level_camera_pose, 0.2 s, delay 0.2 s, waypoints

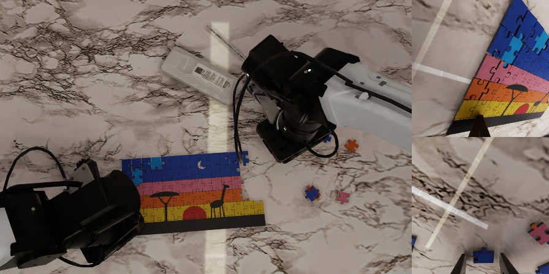R 145 845 273, -1 100 1, 85 0 52, 33. L -89 843 147, 44 88 19, 72 -47 51, 0. Camera 859, 2 95 32, 100 -2 0
R536711318499600501585500552033 L478711287544588519572453551000

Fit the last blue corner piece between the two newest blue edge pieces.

R536711318499600500584501554028 L476712286542589518573455552000
